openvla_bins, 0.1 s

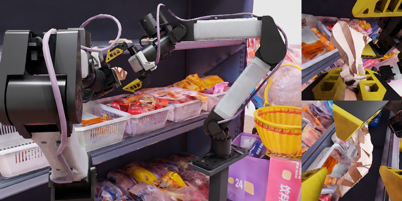R -100 -81 895, -84 53 -5, -50 -82 -27, 93. L -112 -41 841, 33 11 94, 86 -44 -25, 13. Camera 412, 0 -97 -25

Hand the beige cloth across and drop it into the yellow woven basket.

129 128 128 128 128 128 238 128 128 128 128 128 128 22
